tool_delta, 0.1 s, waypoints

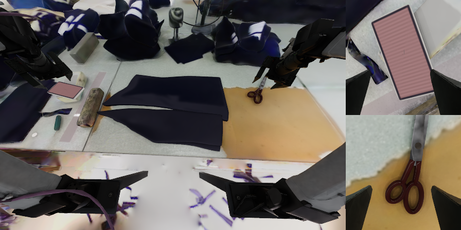R 473 383 375, 26 86 43, 86 -1 -50, 87. L -550 333 342, -63 73 27, 57 21 79, 87. Camera 451, -1 90 44, 100 1 0

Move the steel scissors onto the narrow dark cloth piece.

R522505515496506508500 L516502516502504496500
